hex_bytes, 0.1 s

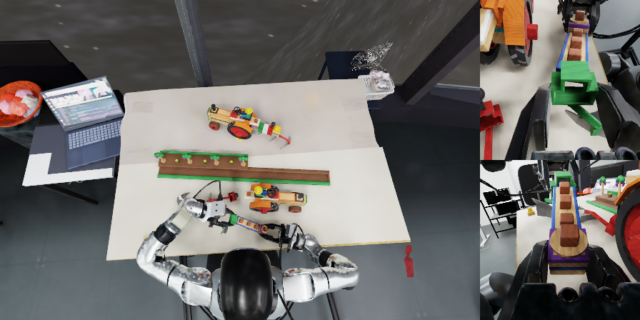R 70 956 96, -96 -6 26, 25 16 95, 31. L -50 913 130, 81 57 -15, -9 -12 -99, 37. Camera 1031, -2 93 37, 100 2 0

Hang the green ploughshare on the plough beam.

8008008007FB7FC805CA77FF7F67F87BA7B5809B74
